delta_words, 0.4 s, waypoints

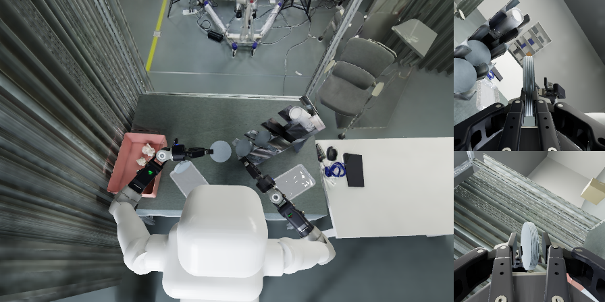R 89 880 394, -67 -27 69, 18 85 50, 34. L -57 875 431, 100 -1 6, 3 -79 -61, 11. Camera 1223, 1 90 44, 100 -2 0

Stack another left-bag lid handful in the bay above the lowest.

R left 14 up 12 near 7 tipaway 1 ccw 3 tipleft 2 open 1 L right 18 up 17 away 1 tipnear 3 cw 2 tipright 4 close 11
